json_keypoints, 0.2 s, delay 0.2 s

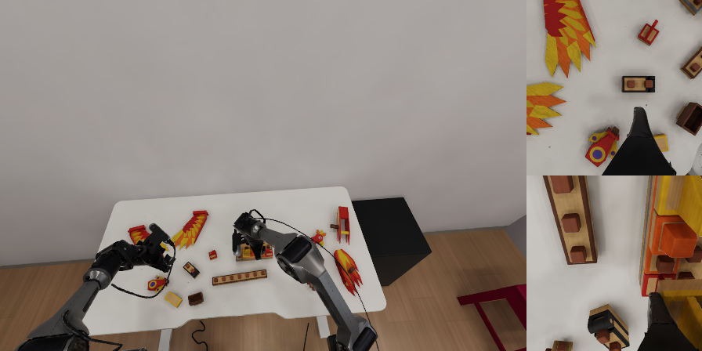R 359 -70 90, 0 -26 -97, 100 2 -1, 31. L 293 256 239, 31 -28 -91, -67 -74 -1, 47. Camera -61 -56 1073, 63 -4 -77, -8 -100 -1
{"right": {"points": [359.2, -38.9, 206.1, 333.8, -70.2, 90.2, 384.6, -69.1, 90.0]}, "left": {"points": [256.2, 289.2, 348.6, 270.8, 231.3, 239.2, 316.0, 281.1, 239.6]}}

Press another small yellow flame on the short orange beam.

{"right": {"points": [360.5, -38.2, 203.8, 351.3, -68.5, 87.6, 371.3, -68.3, 87.7]}, "left": {"points": [251.6, 291.9, 353.5, 270.1, 234.3, 244.6, 314.4, 285.4, 246.0]}}
